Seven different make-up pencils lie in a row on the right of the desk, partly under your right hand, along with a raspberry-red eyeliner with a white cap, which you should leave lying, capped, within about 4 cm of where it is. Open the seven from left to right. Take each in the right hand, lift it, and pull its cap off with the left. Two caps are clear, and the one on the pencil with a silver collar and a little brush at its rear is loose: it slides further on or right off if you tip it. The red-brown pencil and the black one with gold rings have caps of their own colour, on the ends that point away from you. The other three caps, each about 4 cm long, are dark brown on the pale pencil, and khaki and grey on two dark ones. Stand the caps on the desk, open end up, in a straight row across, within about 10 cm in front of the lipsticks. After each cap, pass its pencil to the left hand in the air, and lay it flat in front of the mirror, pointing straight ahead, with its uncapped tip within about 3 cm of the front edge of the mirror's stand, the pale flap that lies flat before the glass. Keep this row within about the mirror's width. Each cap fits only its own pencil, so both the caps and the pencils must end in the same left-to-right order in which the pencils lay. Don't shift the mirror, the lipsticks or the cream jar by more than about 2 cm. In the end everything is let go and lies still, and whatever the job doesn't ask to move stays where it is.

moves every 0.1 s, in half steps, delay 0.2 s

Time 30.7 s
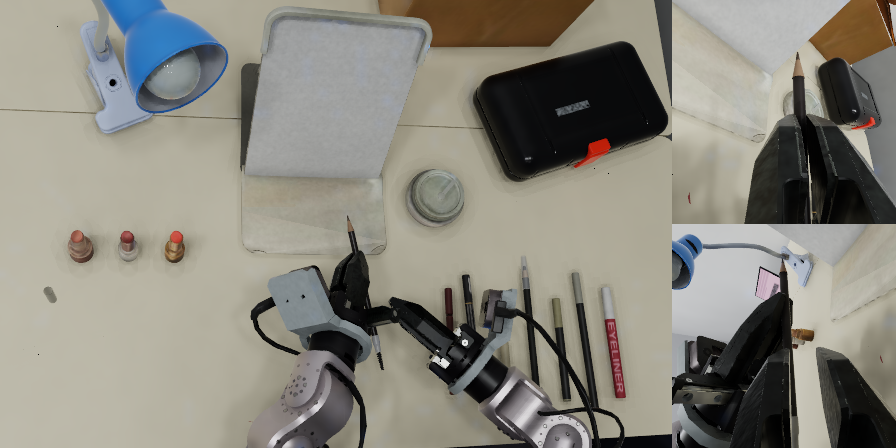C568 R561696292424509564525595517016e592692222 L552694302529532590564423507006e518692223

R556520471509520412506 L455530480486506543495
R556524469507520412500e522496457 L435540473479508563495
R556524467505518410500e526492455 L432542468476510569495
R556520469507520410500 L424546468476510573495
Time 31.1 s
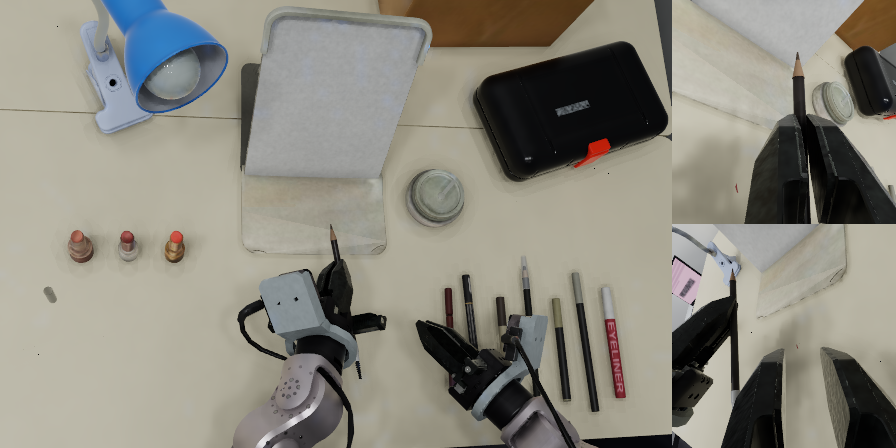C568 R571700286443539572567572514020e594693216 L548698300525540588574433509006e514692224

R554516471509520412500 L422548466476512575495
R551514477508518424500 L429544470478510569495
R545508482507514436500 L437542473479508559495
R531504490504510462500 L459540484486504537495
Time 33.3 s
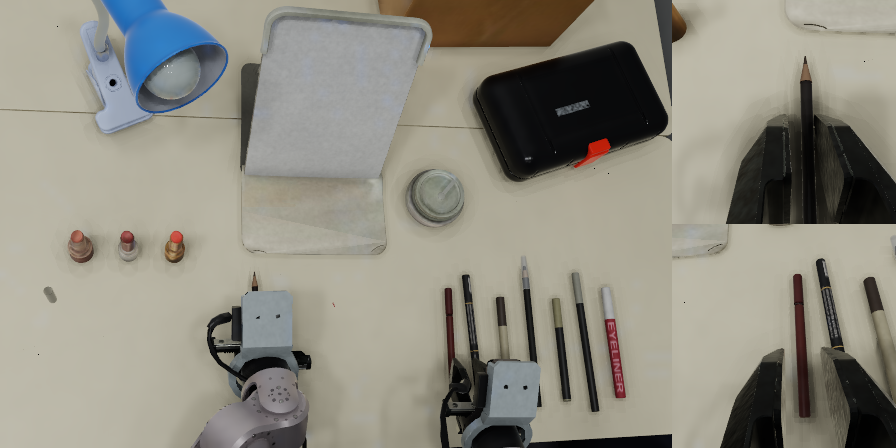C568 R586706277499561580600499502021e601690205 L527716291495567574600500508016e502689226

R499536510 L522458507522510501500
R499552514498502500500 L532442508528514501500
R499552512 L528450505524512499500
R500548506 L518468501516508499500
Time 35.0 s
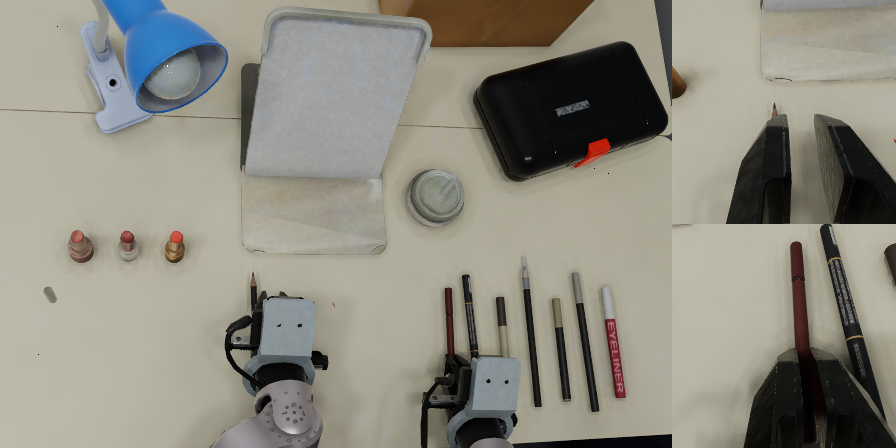C568 R586717280499560580600500501007e603689203 L531706293499553585600501501016e501688225

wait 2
R500494500 L500500500502502504500
R500484498 L500500500506502508500
R488454501498492502493 L500500500515506527500
R480426509502482504493 L496498502522510543500
R453410524504458506493 L496498502527512558513
R434416529504438506493 L498494502531512562513
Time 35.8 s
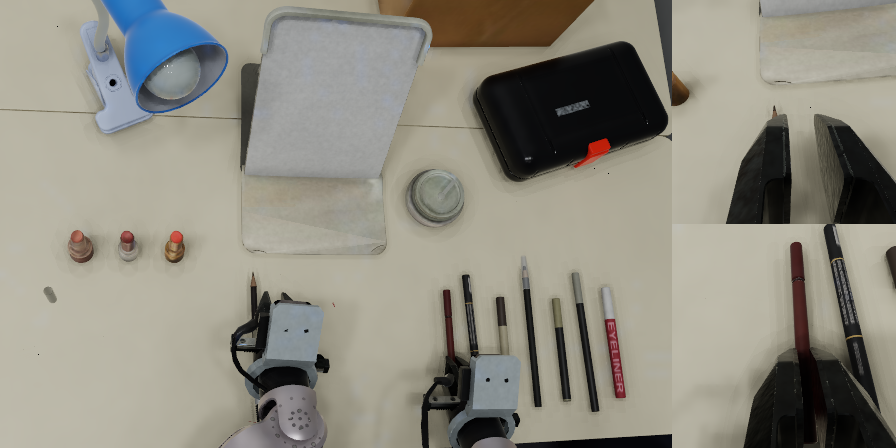C568 R585714280497562578600499505007e603689206 L531706293497548587600510498016e501688225

R420424530502424508493 L502484504533512564507
R414430528499420510493 L504476502533514564500
R414434528497422510493e552434613 L506468504533514564500
R414434528495422510493e546416609 L508464502531514566500
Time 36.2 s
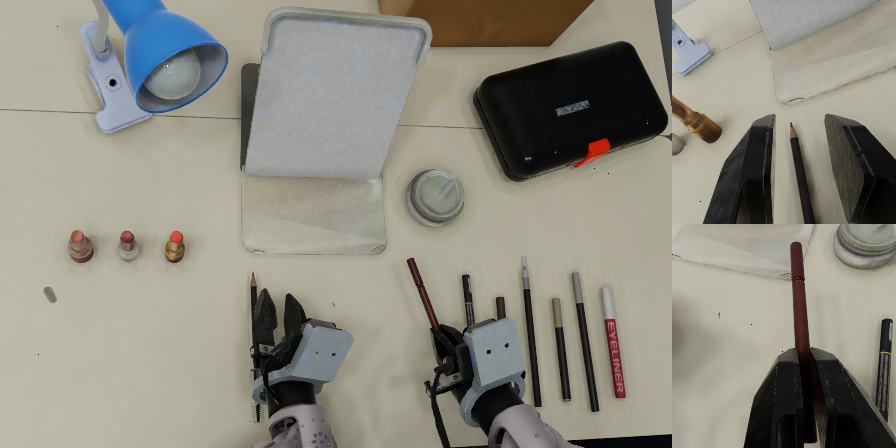C568 R574699286467560573591500541007e608687222 L532704293491530595590544495028e500687228

R419442522495430512493 L510458503533512566500
R427448520495438512493 L508458502533512566500
R457468516500464508493 L508458502533512566500
R481476513502482506493 L508458504533512566500
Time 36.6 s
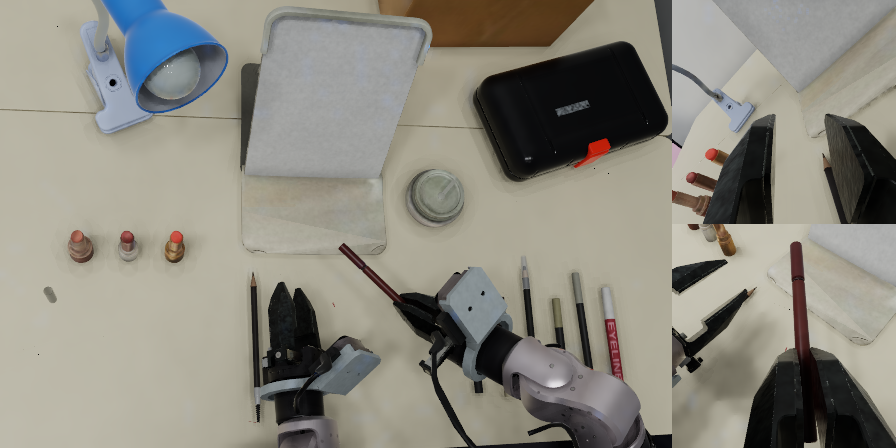C568 R560689290436560548563504578007e615675240 L534698294493508599567574498028e500685233

R492484508504496506493 L510460503533512566500
R497478512508500504493 L508458502533510566500
R495476512508500504493 L506462502529508556500
R497478512508500504493 L506468502526508547500
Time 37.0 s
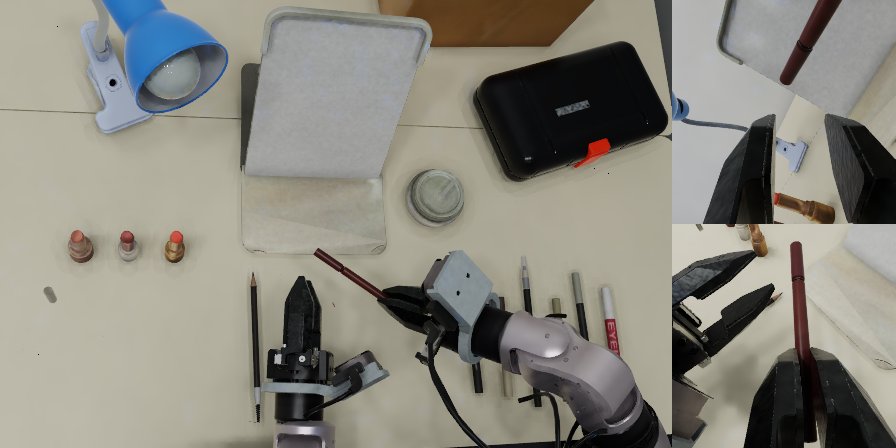C568 R556689291430561538553508585007e615671245 L537691294503489599535593509028e500682238

R497478512508500504493 L502480502516504531500
R499482510506502504493 L498488502511500517500
R500486508 L494494504506498506500
R500490504 L496492504506498502500
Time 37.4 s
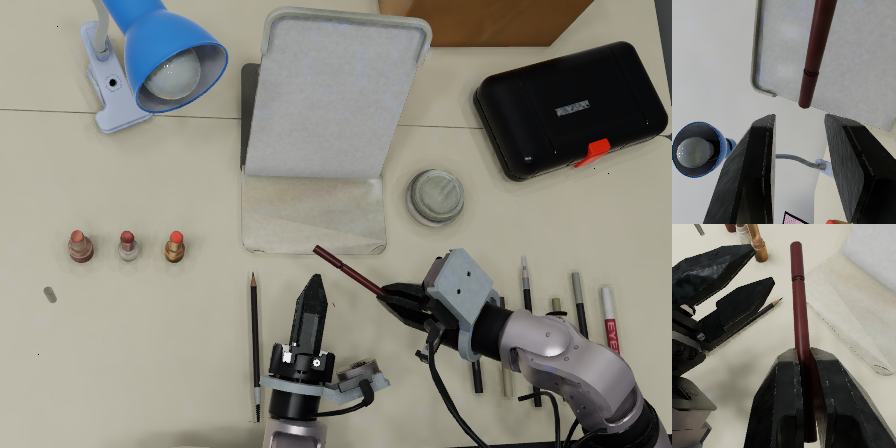C568 R556688291429559538552507585007e615670245 L538686294512479597513597519028e499679242

R500496502 L496492504
L496492506
L496494504
L496496504
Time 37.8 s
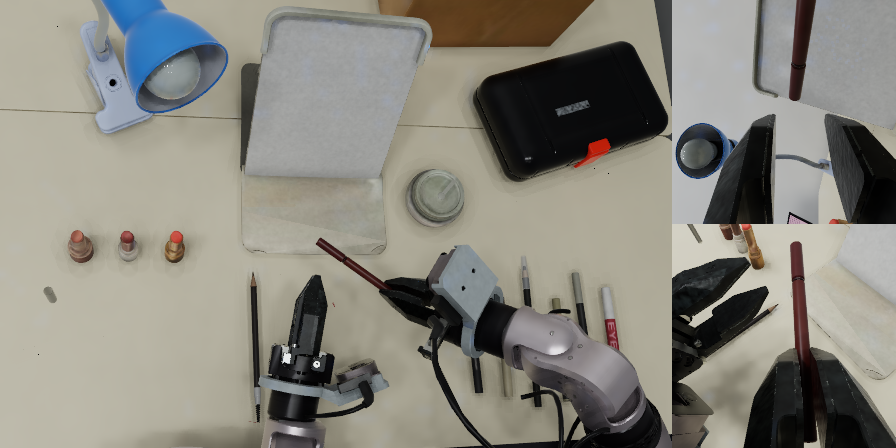C568 R556686292429558540553506585007e615670245 L538686294513479597511597520028e499679242

L498496502
hold
hold
hold
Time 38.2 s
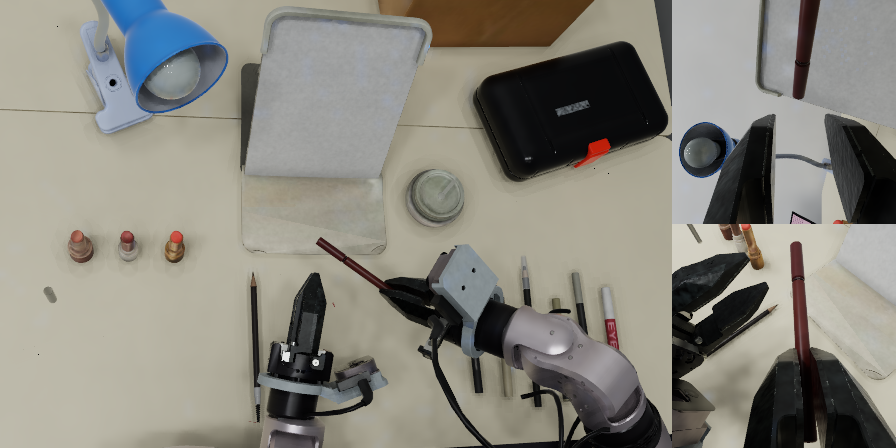C568 R556686292429558540553506585007e615670245 L538686294512477597510597522028e500679242

hold
L504500506
L507498510
L517496527
L524496539
L522498539
L516502531
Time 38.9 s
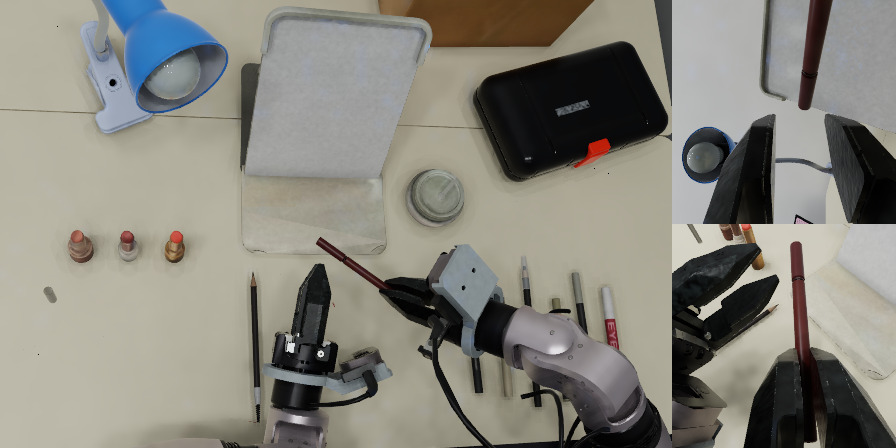C568 R556686292429558540553506585007e615670245 L540684297512475596510597524028e501678244

L507504516494500500472
L502506508496500500472
L502506502496500500486
L502502502498500500493
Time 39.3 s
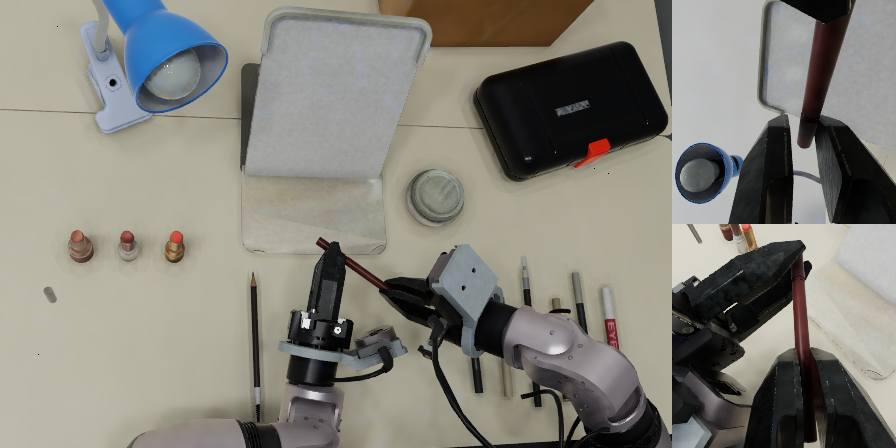C568 R556686292429558540553506585007e615670245 L542683302512476596510597523012e504677247

L502502502498500500493
L502502502498500500493
R502502496 L498502504
R504502496 L494502506
R508502492 L483500509
R515502489 L473500515
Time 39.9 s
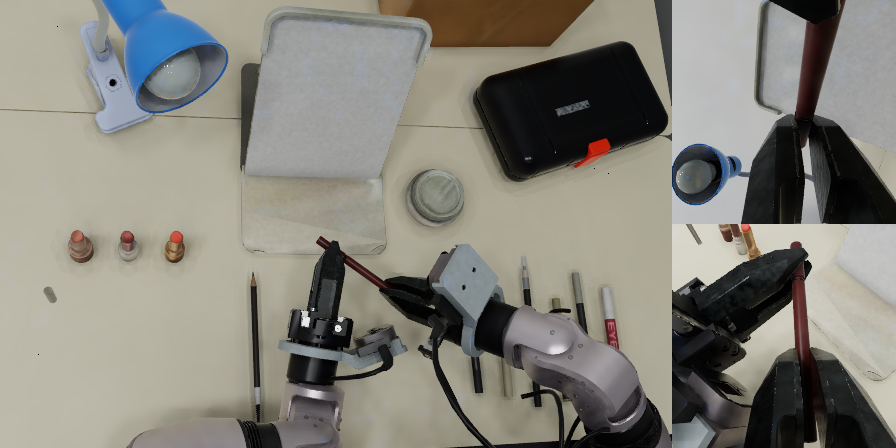C568 R556686293429558541553506585007e615670245 L543684302513477596511597522008e504677247

R513502489 L477500513
R508498494 L492498508
R502500496 L498498504
L496498504
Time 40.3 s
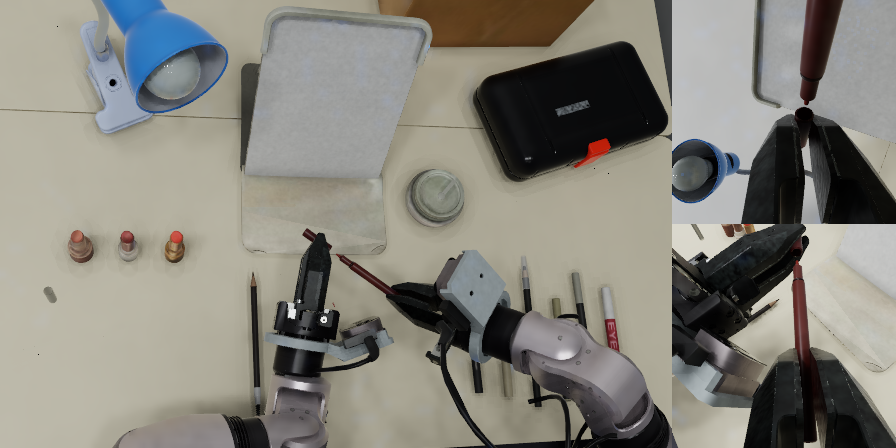C568 R558686291429558540553506585007e617670244 L539684304513477597510597521008e502675247

hold
hold
hold
hold
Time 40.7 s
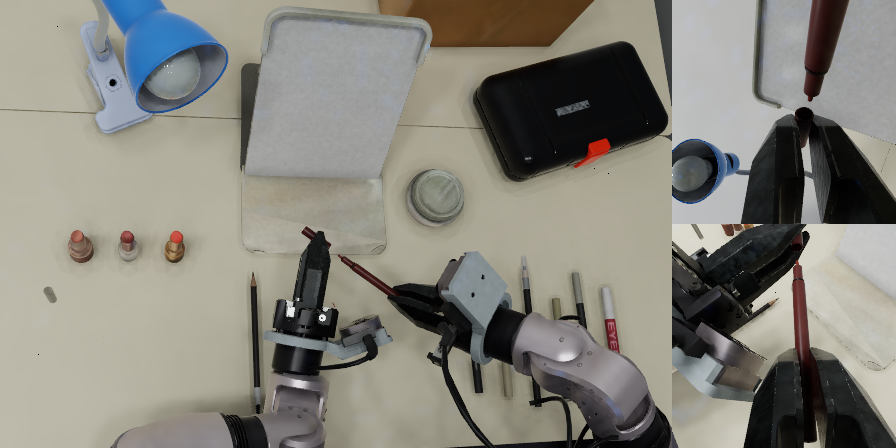C568 R558686291429558540553506585007e617670243 L539684305513477596510597522008e501675247

L497500490
L493500480
L485500447498498492493
L478500421497496484493
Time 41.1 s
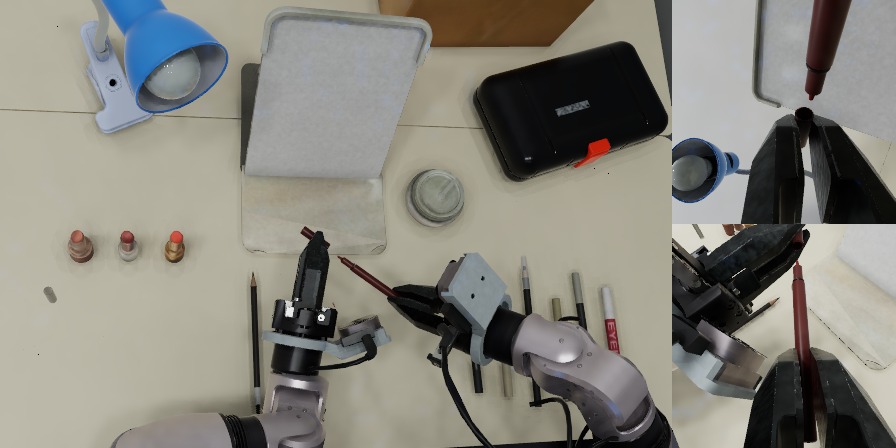C568 R558686291429558540553506585007e617670243 L539684305513477597510597522008e501675247

L482496423492490462493
L485488443489484443493
L487490471486478431493
L489494489482478425493
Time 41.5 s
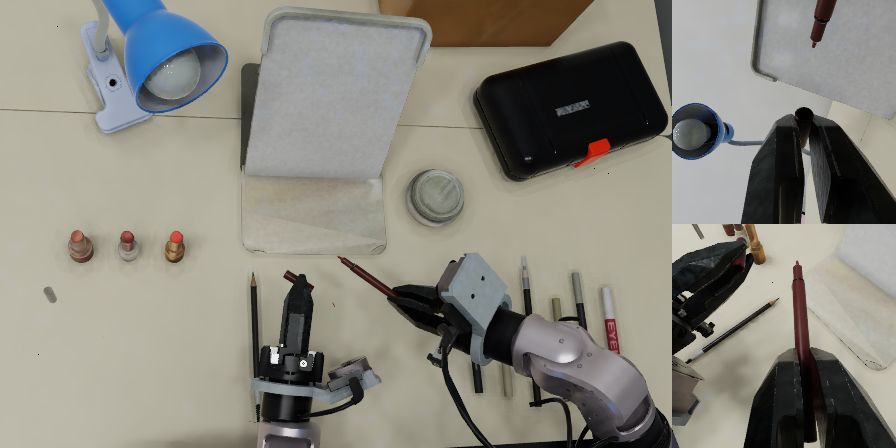C568 R558686291429558540553506585007e617670243 L534685293505481598523596517008e498680239

R500502502496502506493 L462508500482478423493
R498504502491506514493 L432518502482478423493
R496508502480514529493 L396532503482478423493
R494512502474518541493 L380538504482480419493
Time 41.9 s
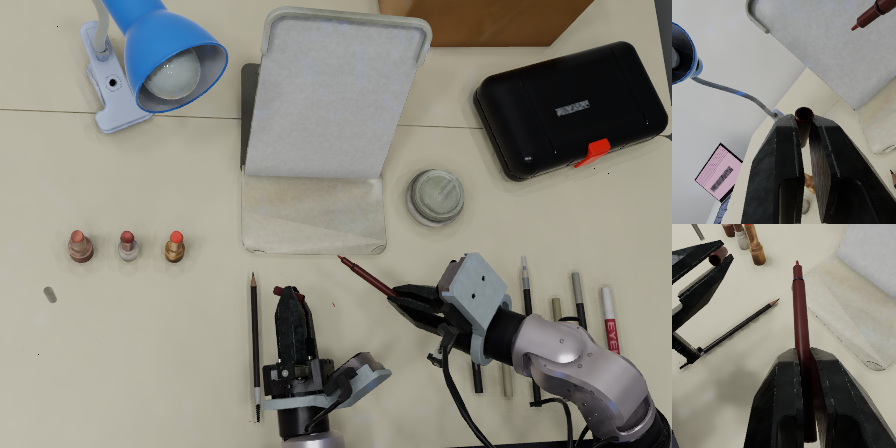C568 R558686291428557540553508584007e617671242 L530686290485495599560579514008e500686231

R496512504472522547493 L367540507482480417493
R496510506471522549493 L367536509484478415493
R494510504469522548493 L367536509486478417493e463474434
R494510504469522548493 L361538511486476419493e473474448
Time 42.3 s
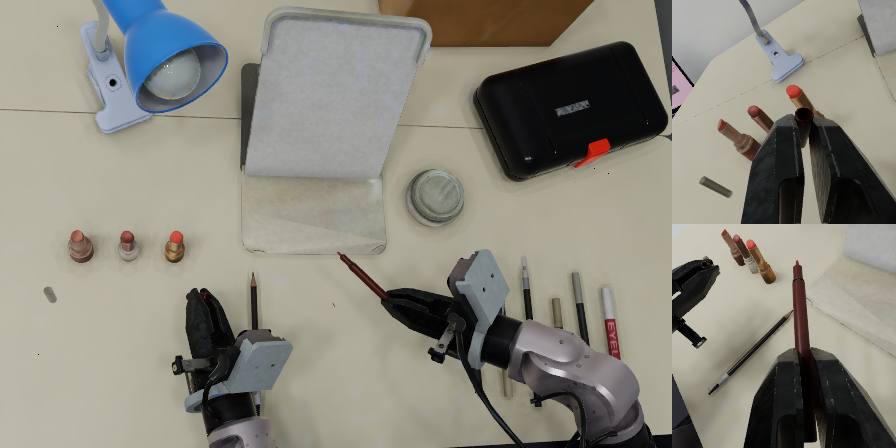C568 R557689290421545540557533575007e614677238 L507695291473518595587548515008e489683218

R494512502469522550493 L375530509489480433493
R496514504469522550493 L396530507491484447493
R494512504469522548493 L438532503496490470493
R492512502469520550493 L468540500497494486493
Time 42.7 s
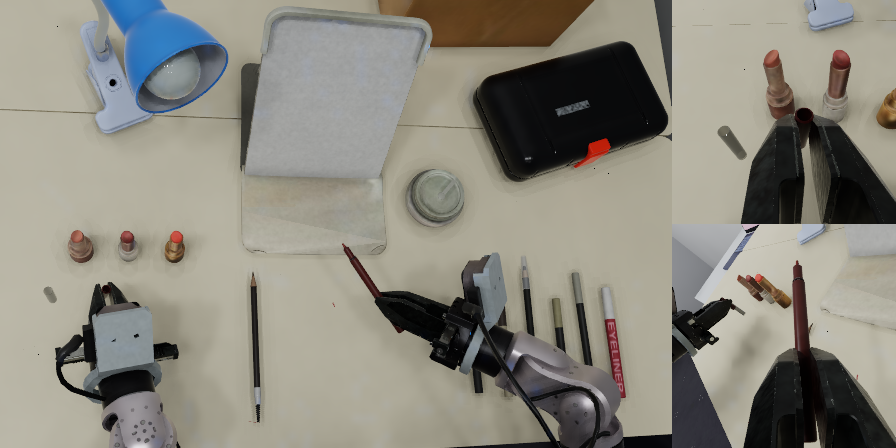C568 R556691291416531544554559560007e611683232 L487701292473537589596513524008e484679210

R490512499467520550493 L492544500
R492514500467520550493 L496544500
R490514497469520548493 L500536498
R490514497472518547493 L500526496
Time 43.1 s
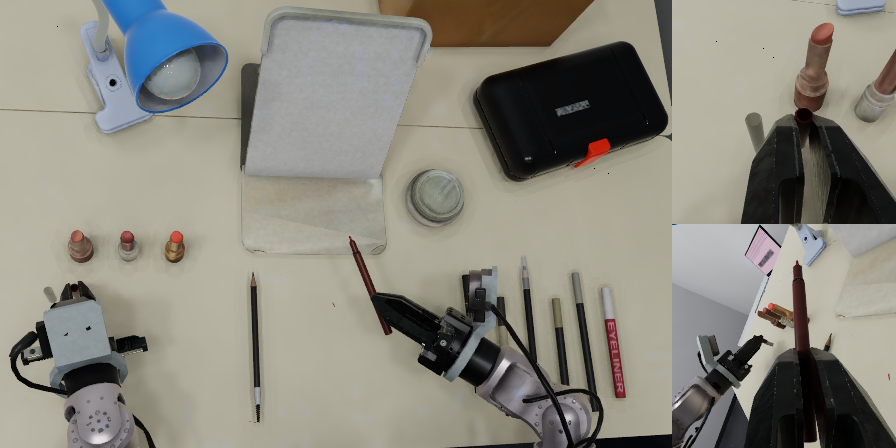C568 R555693292417513554537585537007e604689226 L479708293475542587596499528008e484679210

R490510497478512535493 L500518496
R492506496485508523493 L500516496
R490504493491502512493 L502512496
R488500491496498508493 L502506496
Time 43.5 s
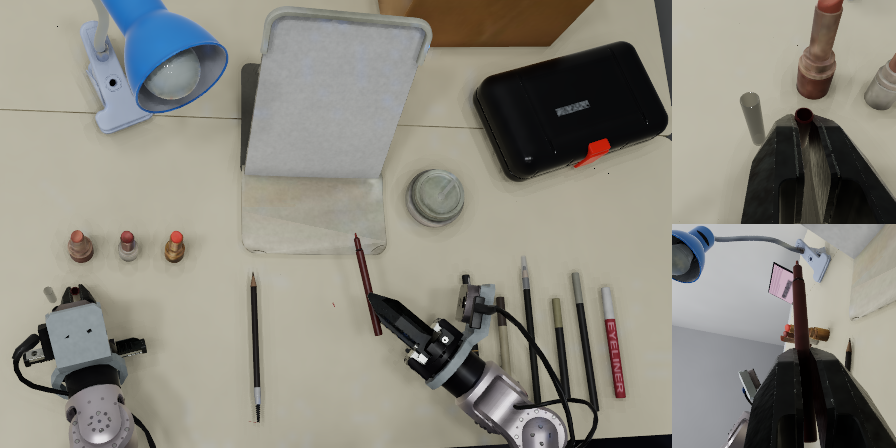C568 R555695292422502563518596520007e598691222 L479712293475542587596500528008e486680211

R488500493 L502504496498502500514
R488500491 L502504496498502500510
R486498491 L502504496498502500507
R486496491 L500504496
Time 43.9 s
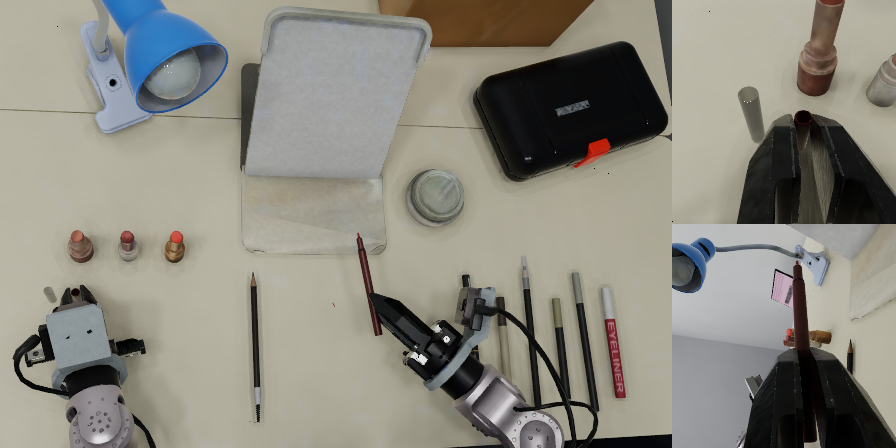C568 R555696293423501564516597517007e598692221 L479713293475542587596500528010e486681211

R488498493 L500504496
R490500493
R494500496
hold
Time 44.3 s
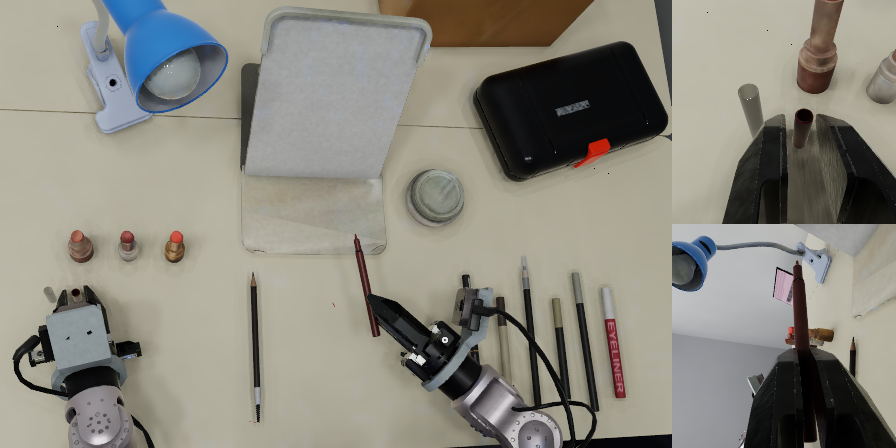C568 R554696292423500564514597517007e597692221 L479713293475543587596500527018e486681210

hold
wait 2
L502494492
L505488482
L524470463
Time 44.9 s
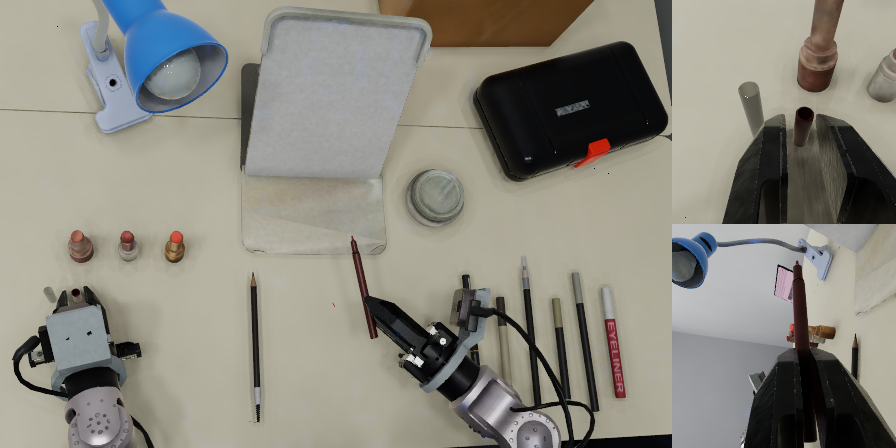C568 R553696292422500563514598517007e597692221 L479713293475543587596500527018e486680210

L539452452
L577444474
L604444501
L623454523505502490500
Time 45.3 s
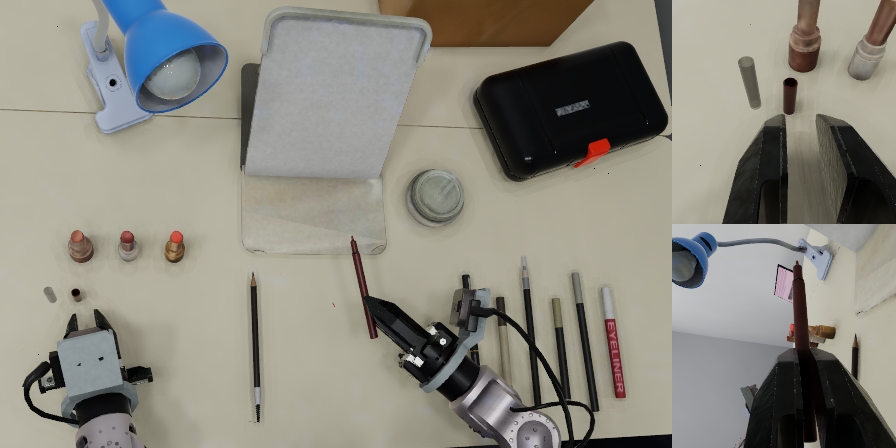C568 R553696292422500563514598517007e597692221 L484709286475544586596501527018e485679205

L627468523501506480500
L631472527502512458500
L631474527503516442500
L633472527504520428507
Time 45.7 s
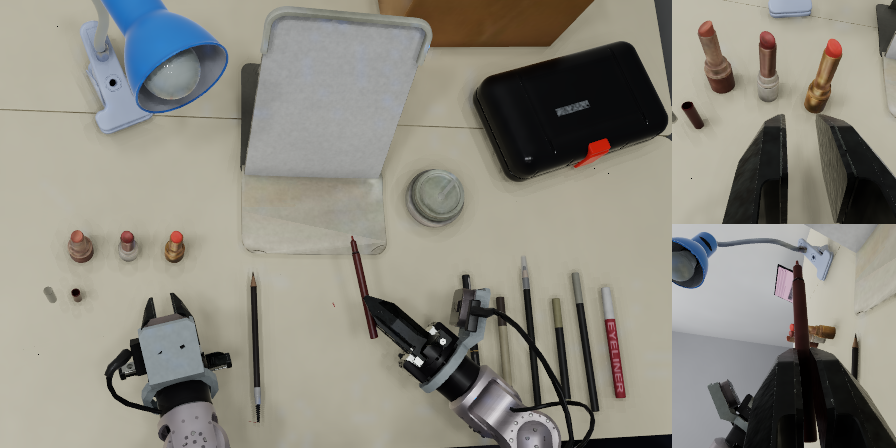C568 R553696292422500563514598517007e597692221 L504700290480542589596490526018e491685212

L633470529506520424507
L633470531506520422500
L634468533506520422500
L609474526505516438500
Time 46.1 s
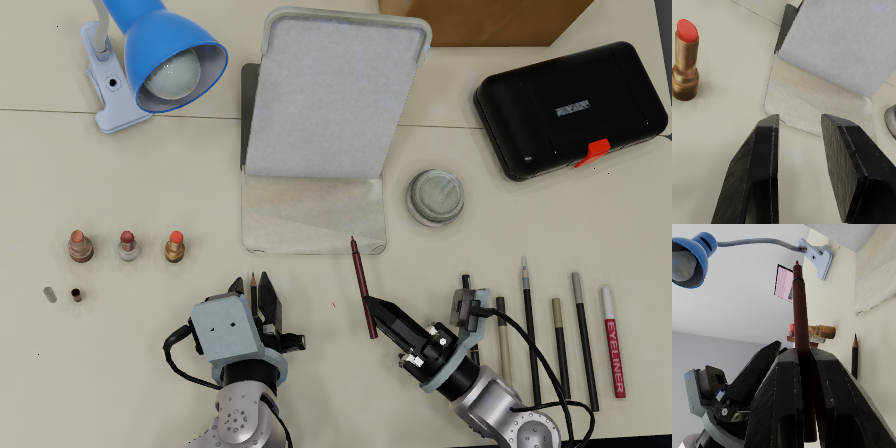C568 R553696292422500563514598517007e597692221 L527695296508541591586451515024e501689219

L587480519505514452500
L554488509503510474500
L532492504501506486500
L518494499500504494500
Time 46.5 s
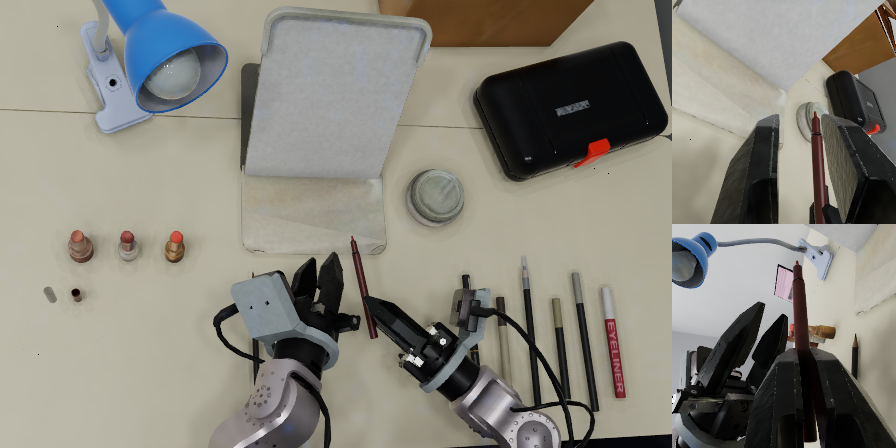C568 R553696292422500563514598517007e597692221 L542691300526533591566425508024e510691222

L518494497500504496500
L516494497
L516494497
L512496499
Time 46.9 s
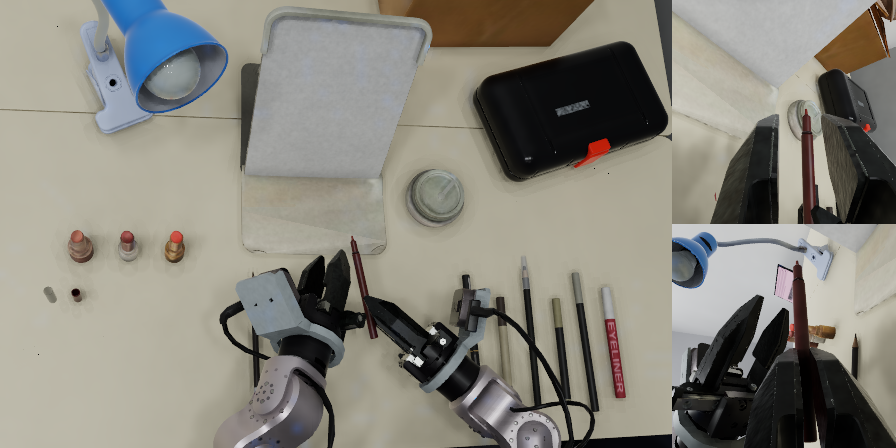C568 R553696292422500563514598517007e597692221 L544691301529531590563422507024e511691223

L506496498
hold
hold
hold
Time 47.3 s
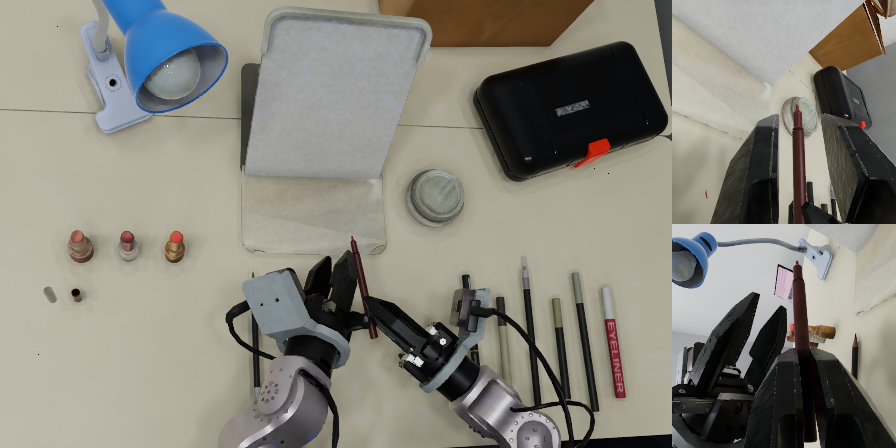C568 R553696292422500563514598517007e597692221 L546690300530531590562422506024e511691223

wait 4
L506504502
L510508505
L522520509
L527528513
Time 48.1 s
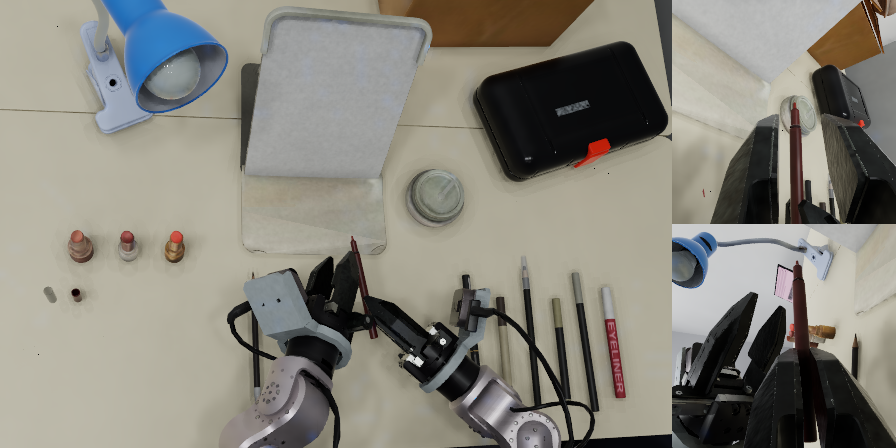C568 R553696292422500563514598517007e597692221 L547690300531531590561421506024e512691223

L525526513
L518520509
L506512506502500502476
L502506504502500502476
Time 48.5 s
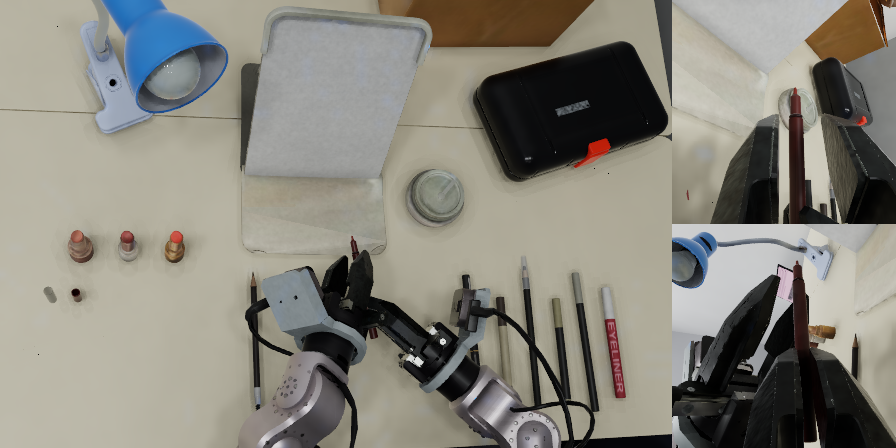C568 R553696292422500563514598517007e597692221 L551694302531531590561421506024e515692224

L500502502502500502489
L498502502502498502494
L498502502502498502494
L498502502500500502494
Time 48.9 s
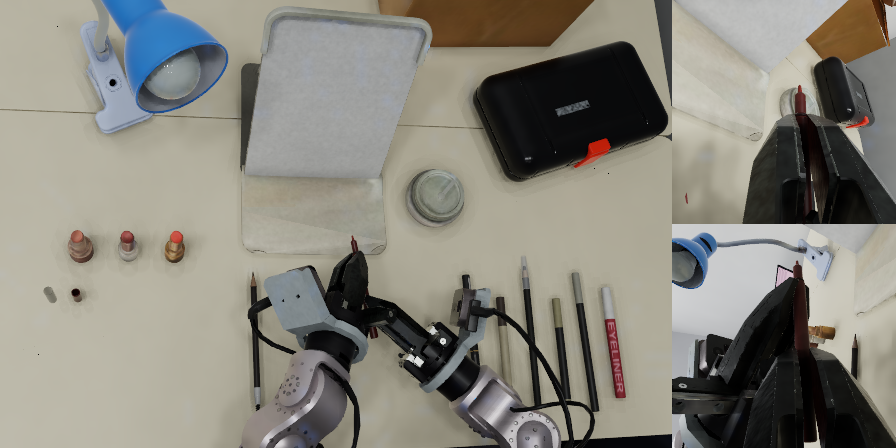C568 R554696292422500563514598517007e597692221 L552695302531531590561421506007e515692224

hold
hold
R500500500500500500514
R500500500500500500509
R500498500500500500505
